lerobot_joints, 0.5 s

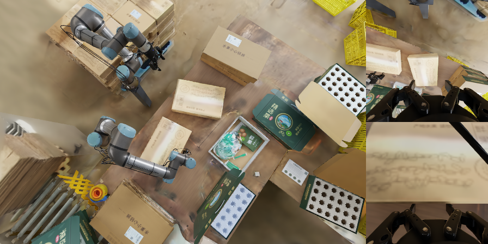R joints 85 -44 67 -97 -89 5, 700 -225 186, -26 4 -96, 16 99 0, 87. L joints 72 -127 112 -103 -82 -17, 372 367 580, 49 -1 -87, -2 100 -2, 87. Camera 689 -138 1547, -5 16 -99, 95 30 0
{"right_j1.pos": 85.3, "right_j2.pos": -44.1, "right_j3.pos": 66.9, "right_j4.pos": -97.4, "right_j5.pos": -88.9, "right_j6.pos": 4.7, "right_grip.pos": 99, "left_j1.pos": 72.3, "left_j2.pos": -127.1, "left_j3.pos": 111.9, "left_j4.pos": -103.4, "left_j5.pos": -82.1, "left_j6.pos": -16.7, "left_grip.pos": 100}

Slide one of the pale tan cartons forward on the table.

{"right_j1.pos": 86.4, "right_j2.pos": -53.0, "right_j3.pos": 82.1, "right_j4.pos": -103.9, "right_j5.pos": -88.6, "right_j6.pos": 5.8, "right_grip.pos": 99, "left_j1.pos": 72.3, "left_j2.pos": -127.1, "left_j3.pos": 111.9, "left_j4.pos": -103.4, "left_j5.pos": -82.1, "left_j6.pos": -16.7, "left_grip.pos": 100}
